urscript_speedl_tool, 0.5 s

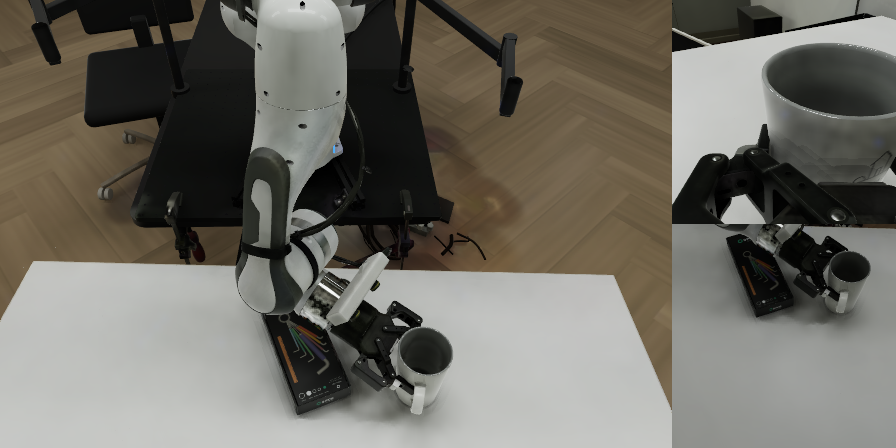R 143 756 388, 82 28 -49, -51 0 -86, 80. Camera 827, 0 73 68, 100 0 0

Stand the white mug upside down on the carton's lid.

speedl(in_tool([0.000, -0.001, 0.000, 0.00, 0.00, 0.00]), a=5)
rq_move(140)
